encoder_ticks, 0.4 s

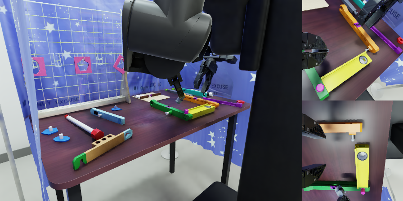R joints 111 -98 -73 -131 47 -26 30, 211 -146 92, 1 49 -87, 3 87 49, 57. L joints 33 38 -22 -142 -55 0 -59, 182 23 92, 17 -61 -77, -77 41 -49, 7. Camera -332 594 281, 76 -59 -27, -61 -79 -1
3308,932,1219,553,2587,1754,2388,57,2420,2479,1795,436,1423,2050,1372,7

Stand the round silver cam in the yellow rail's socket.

3308,932,1219,553,2587,1754,2388,57,2360,2206,1701,520,1496,2305,1220,0
